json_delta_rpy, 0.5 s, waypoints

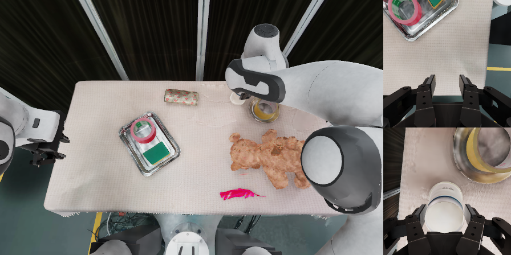R 672 -207 69, 0 1 -100, -97 -22 0, 58. L 335 365 273, 0 1 -100, -100 -2 0, 38. Camera 188 -22 846, 36 2 -93, 4 -100 -1

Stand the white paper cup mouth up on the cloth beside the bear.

{"right": {"position": {"x": 4.8, "y": -1.6, "z": -15.6}, "rotation": {"roll": -0.3, "pitch": -0.1, "yaw": 0.3}}, "left": {"position": {"x": 0.0, "y": 0.1, "z": 0.0}}}
